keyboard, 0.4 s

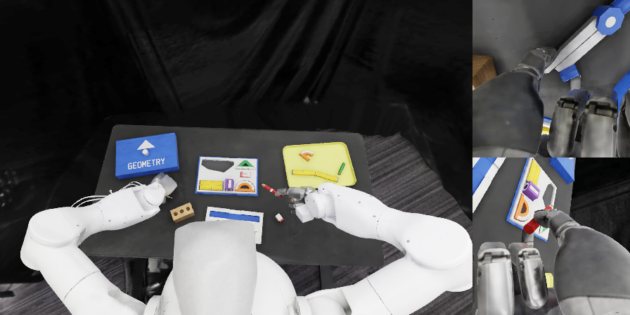R 151 980 320, -90 43 12, -44 -89 -11, 11, tips -40 -87 194, -40 -104 194, -22 -77 99, -3 -78 93, 16 -85 82. L -299 1138 376, -33 94 10, 29 0 96, 36, tips -50 70 198, -51 116 198, -28 75 100, -8 77 94, 9 86 86. Camera 1154, 0 90 43, 100 0 0

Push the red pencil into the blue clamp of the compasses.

R> a10 r5 w1 i4 q2 j7 x11 L> r13 w1 x6
